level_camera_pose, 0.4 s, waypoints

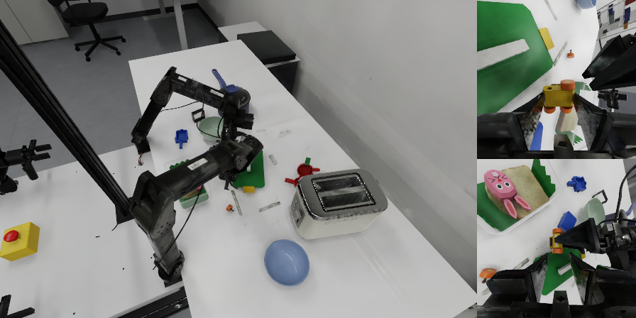R -39 687 531, -21 79 58, 21 -54 82, 38. L -55 734 574, -14 65 -75, -39 -73 -56, 54. Camera 798, 0 78 63, 100 0 0
R490672383479579558521446582038 L486683393486565425461427444054

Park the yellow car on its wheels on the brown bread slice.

R485657377475541587537421548039 L479658391504548412439432460014
